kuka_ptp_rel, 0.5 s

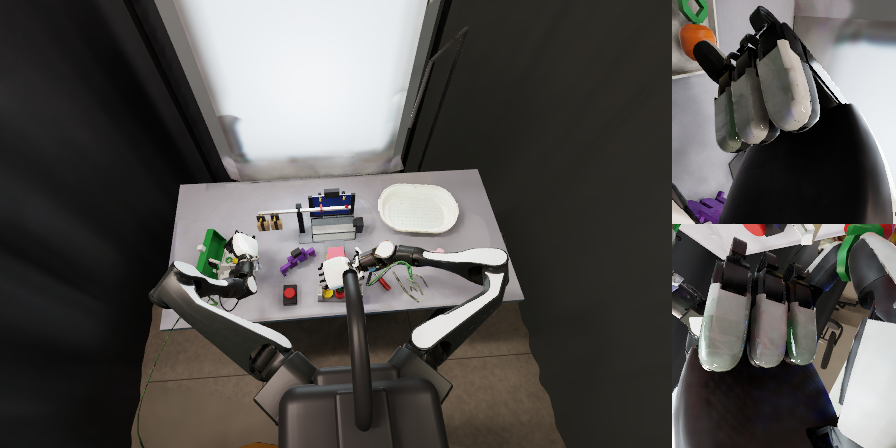R joints -23 -63 46 -111 31 12, 261 -3 91, -34 1 -94, -4 -100 0, 2, tips 33 81 69, 37 56 73, 25 72 2, 41 69 -11, 56 66 -23. L joints 65 -50 47 121 61 -50, 402 371 61, 16 16 -98, 98 -13 14, 41, tips 28 -107 75, 31 -44 82, 11 -76 7, 25 -76 -5, 40 -76 -18. Camera -139 41 1219, 50 -3 -87, -5 -100 1

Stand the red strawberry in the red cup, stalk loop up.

R: PTP_REL {A1 -3.28, A2 -1.98, A3 1.88, A4 4.54, A5 -1.64, A6 -6.72}
R: GRIP(0.0)
L: PTP_REL {A1 1.74, A2 -5.81, A3 5.99, A4 -1.04, A5 1.04, A6 -0.92}
L: GRIP(47.2)
